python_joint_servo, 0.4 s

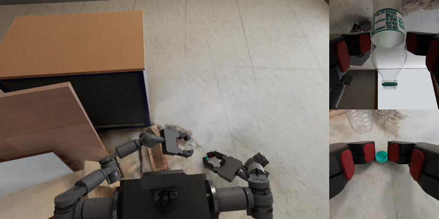R joints -61 67 51 31 -27 -90 27, 412 -372 21, 64 59 -50, 67 -74 -1, 10. L joints -127 -110 158 -45 -58 38 -137, 448 -226 181, 6 -74 -67, 100 2 6, 54. Camera -98 4 1619, 53 -3 -85, -7 -100 -1
right.servo_j([-1.066, 1.165, 0.893, 0.536, -0.471, -1.577, 0.467])
right.gripper.move(0.010)
left.servo_j([-2.225, -1.926, 2.761, -0.783, -1.011, 0.665, -2.385])
left.gripper.move(0.054)

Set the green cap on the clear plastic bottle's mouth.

right.servo_j([-1.065, 1.166, 0.892, 0.539, -0.471, -1.580, 0.464])
right.gripper.move(0.000)
left.gripper.move(0.044)
